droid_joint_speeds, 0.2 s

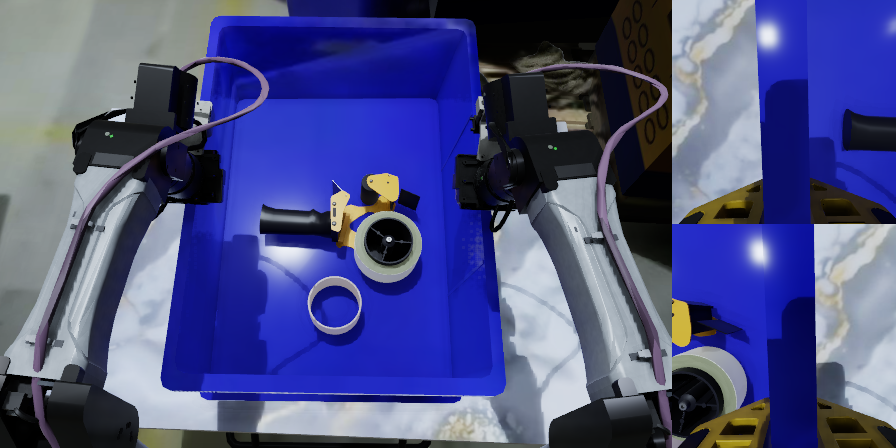R joints 7 94 94 -63 3 9, 389 -191 239, 44 0 -90, -3 -100 -2, 15. L joints -6 96 96 -64 -3 -4, 396 196 238, 44 1 -90, -2 -100 -2, 14. Camera -1 9 871, 47 -1 -88, 0 -100 1

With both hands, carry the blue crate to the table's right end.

[-0.31, 0.08, 0.14, -0.18, -0.14, -0.26, 1.00, -0.32, 0.20, 0.32, -0.27, -0.14, -0.31, 1.00]
